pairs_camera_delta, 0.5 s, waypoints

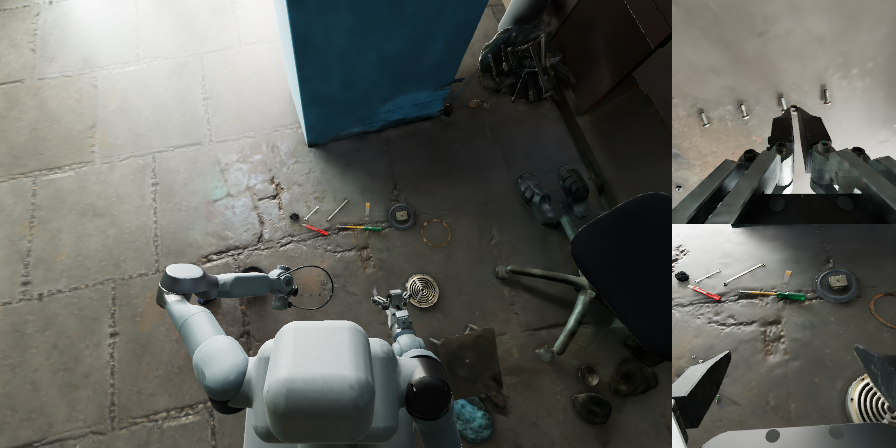R 197 229 1324, -10 -57 82, 99 -14 3, 101. L -200 303 1511, 0 32 95, -98 -16 6, 6. Camera 1554, 0 -33 -94

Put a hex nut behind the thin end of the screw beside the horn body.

L: position x=-30 y=+17 z=-1 rotation rx=-0.1 ry=+0.0 rz=+0.0 grip=-4
